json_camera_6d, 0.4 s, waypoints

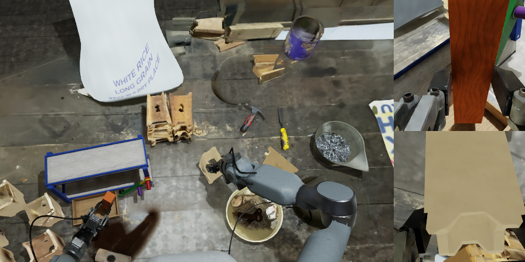R 75 136 1443, -27 -2 96, -85 48 -23, 68. L -369 296 1342, 35 -63 69, 85 52 5, 36. Camera 1494, 1 -43 -90
{"right": {"position": [0.075, 0.136, 1.443], "rotation": [0.457, 0.878, 0.141, -0.848, 0.479, -0.229], "gripper": 0.068}, "left": {"position": [-0.369, 0.296, 1.342], "rotation": [0.388, -0.575, -0.721, 0.855, 0.517, 0.048], "gripper": 0.036}}

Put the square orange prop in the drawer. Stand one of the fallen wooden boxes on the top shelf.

{"right": {"position": [0.076, 0.136, 1.443], "rotation": [0.457, 0.879, 0.139, -0.848, 0.477, -0.231], "gripper": 0.048}, "left": {"position": [-0.393, 0.301, 1.355], "rotation": [0.685, -0.431, -0.587, 0.541, 0.841, 0.015], "gripper": 0.020}}
